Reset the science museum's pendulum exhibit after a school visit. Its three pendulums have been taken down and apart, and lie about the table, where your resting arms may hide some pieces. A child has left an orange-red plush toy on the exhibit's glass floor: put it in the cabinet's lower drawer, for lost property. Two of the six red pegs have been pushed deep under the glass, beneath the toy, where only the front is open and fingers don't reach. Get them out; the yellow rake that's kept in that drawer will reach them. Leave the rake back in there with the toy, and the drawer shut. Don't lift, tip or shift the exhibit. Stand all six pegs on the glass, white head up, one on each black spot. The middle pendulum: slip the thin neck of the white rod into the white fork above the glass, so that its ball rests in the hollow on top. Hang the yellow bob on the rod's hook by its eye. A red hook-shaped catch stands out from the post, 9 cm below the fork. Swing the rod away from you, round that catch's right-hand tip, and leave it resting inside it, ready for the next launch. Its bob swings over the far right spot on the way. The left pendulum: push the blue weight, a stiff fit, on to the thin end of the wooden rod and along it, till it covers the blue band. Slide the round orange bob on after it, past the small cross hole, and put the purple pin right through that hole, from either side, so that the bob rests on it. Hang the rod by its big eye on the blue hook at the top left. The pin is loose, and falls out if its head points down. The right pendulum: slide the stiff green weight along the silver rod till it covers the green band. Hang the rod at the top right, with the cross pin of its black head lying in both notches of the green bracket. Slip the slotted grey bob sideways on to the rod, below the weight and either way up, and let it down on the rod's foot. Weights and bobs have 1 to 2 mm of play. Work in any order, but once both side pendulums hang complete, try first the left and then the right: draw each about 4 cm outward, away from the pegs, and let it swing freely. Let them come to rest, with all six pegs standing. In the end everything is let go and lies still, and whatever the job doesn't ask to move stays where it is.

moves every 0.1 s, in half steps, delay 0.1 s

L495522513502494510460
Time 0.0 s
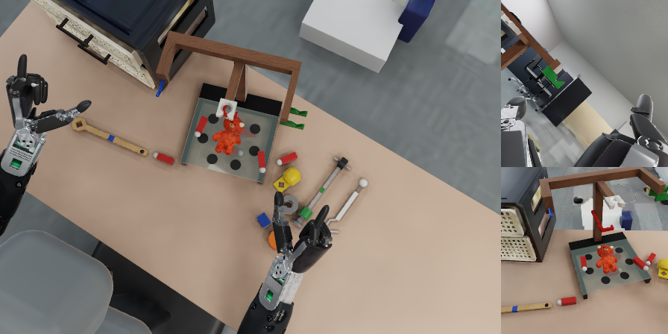C577 R527713281507465593561428468104e493757187 L416692333574448543433439542103e354748264

L491544525502490519460
L484568544502484530460
L483582551503480538470
L479592557504476544486
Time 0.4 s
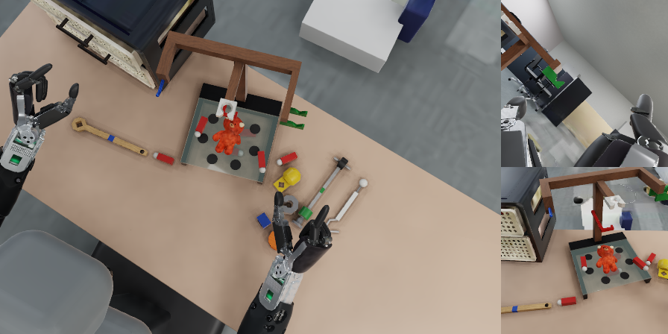C577 R527713281507465593561428468104e493757187 L415702339578459548440428535040e351747264

L478596560504476546500
L478598560504476546500
L479596559504476544500
L479596559504476544500
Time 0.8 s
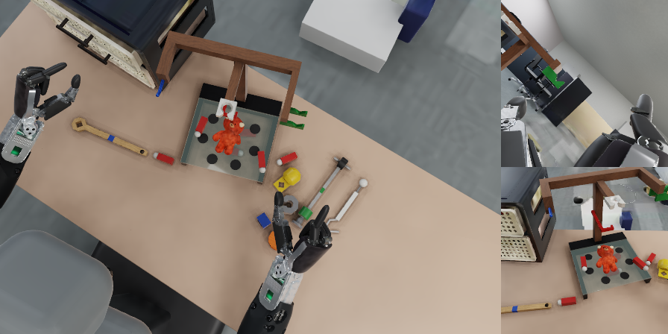C577 R527713281507465593561428468104e493757187 L410722351577484561463410523032e348744266

L479596559504476546500
L481592556504476544500
L482588555505478541500
L485572546503484533500
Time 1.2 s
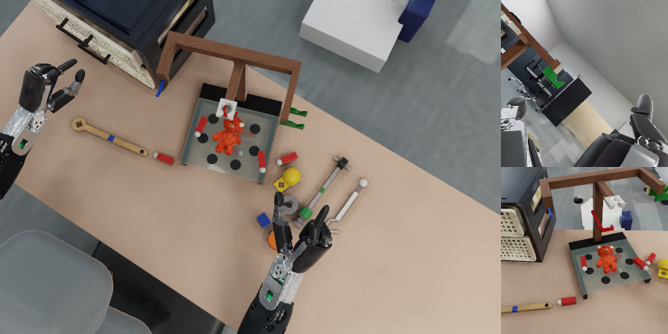C577 R527713281507465593561428468104e493757187 L406742363567505574491402515032e348742271

L487554536502486525500
L489542526502488519500
L493536520500492515500
L497520512499496509500
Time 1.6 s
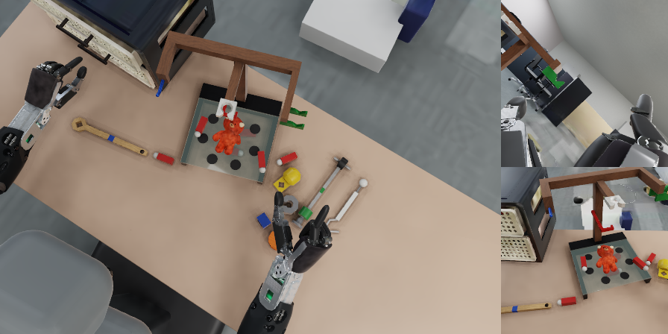C577 R527713281507465593561428468104e493757187 L403753370557515580507401514032e351740276

L500506504
hold
hold
L507502510
L512504519
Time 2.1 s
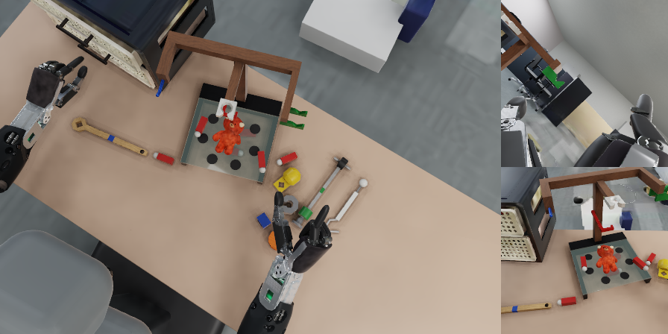C577 R527713281507465593561428468104e493757187 L403755371556517581510401514032e352740277

L517504523
L517506525
L519506524
L518506521
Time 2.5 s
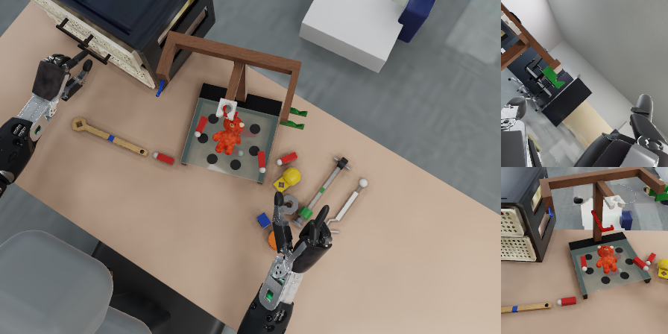C577 R527713281507465593561428468104e493757187 L406756376556517581510401514032e356738282

L513504516
L510502513
L505502507
hold
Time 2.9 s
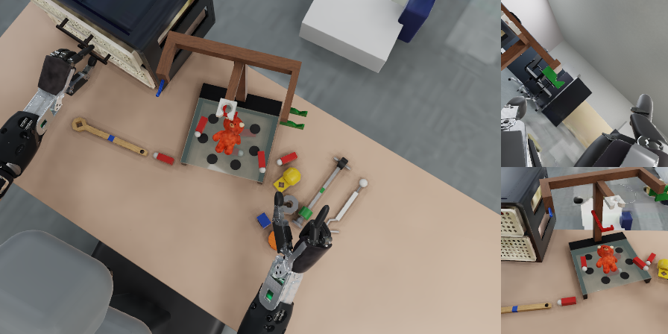C577 R527713281507465593561428468104e493757187 L408756379556517581510401514032e360737285

Le507506495
Le507506495
hold
hold
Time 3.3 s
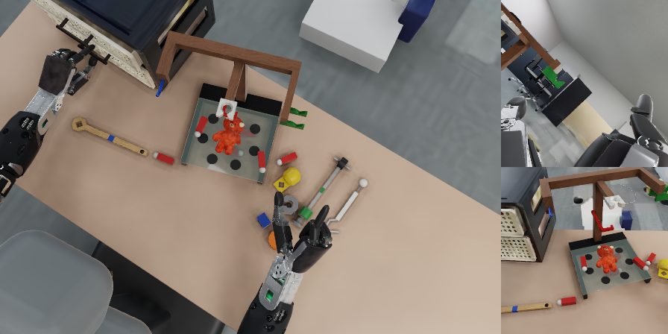C577 R527713281507465593561428468104e493757187 L408757379556517581509401514032e361737285

L500500500502500499471
L500500500500500500471
hold
hold
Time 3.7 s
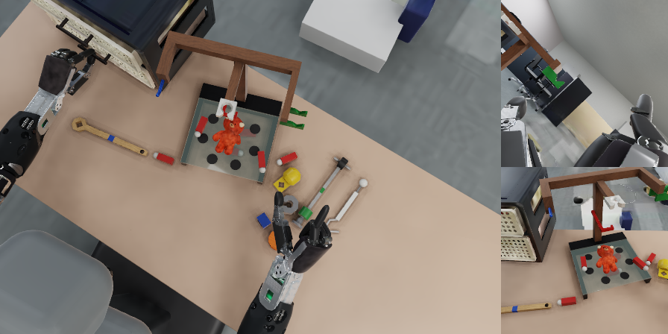C577 R527713281507465593561428468104e493757187 L408756379556517581509401514005e361737285

hold
hold
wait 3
L488500481
L476500465
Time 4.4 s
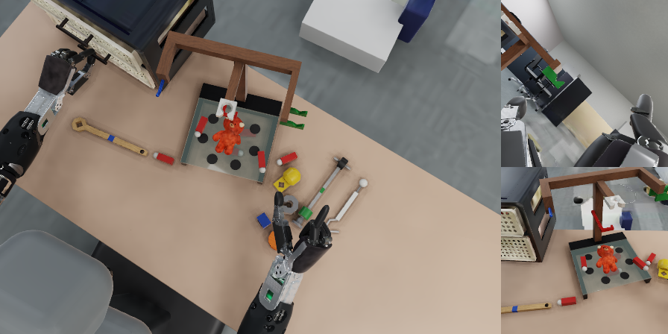C577 R527713281507465593561428468104e493757187 L408756379556517581509401514005e360738284

L466500451
L461500445
L459500444
L459500444
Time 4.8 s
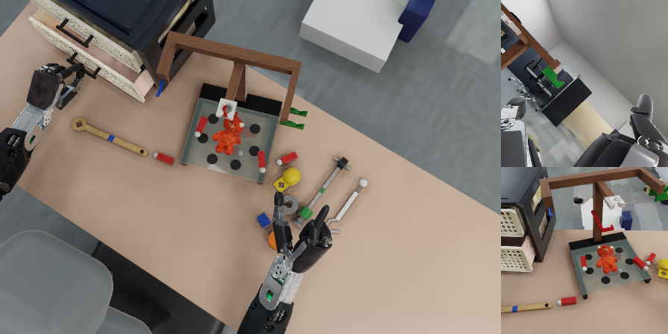C577 R527713281507465593561428468104e493757187 L401756369556517581509401514006e351742274

L459500444
L457500445
L457500446
L457500446e468502440
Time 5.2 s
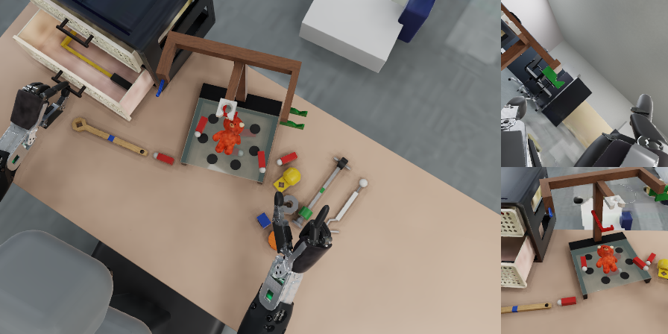C577 R527713281507465593561428468104e493757187 L393756357556517581509401514006e342743262

L462500451e476502445
L467500458
L474500470
L477500477
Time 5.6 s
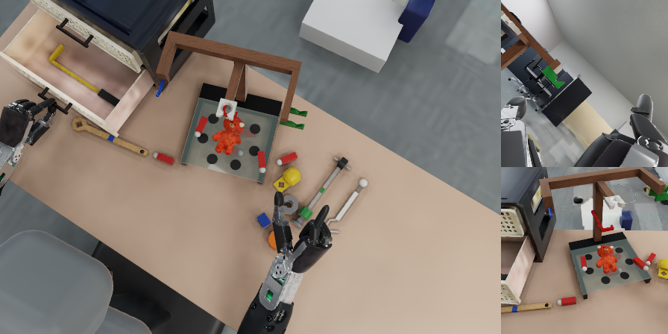C577 R527713281507465593561428468104e493757187 L387756347556517581509401514005e337743252

L486500488
L493500499
L496500502
L496500502
